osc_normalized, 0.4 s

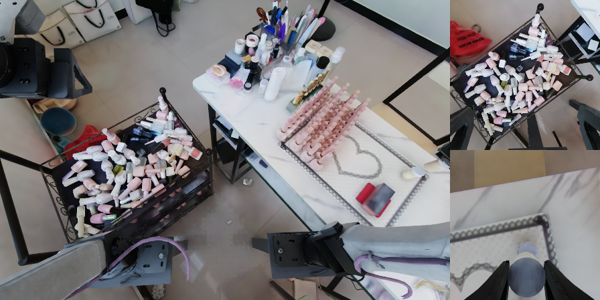R 187 -578 241, 25 -45 -86, -89 -46 -2, 29. L 274 272 416, 44 -1 -90, -1 -100 1, 90. Camera 41 5 665, 41 -4 -91, -4 -100 3

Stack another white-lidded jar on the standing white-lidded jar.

[-0.015, -0.001, -0.051, -0.004, 0.017, -0.018, 1.00, 0.000, 0.000, 0.000, 0.000, 0.000, 0.000, -1.00]
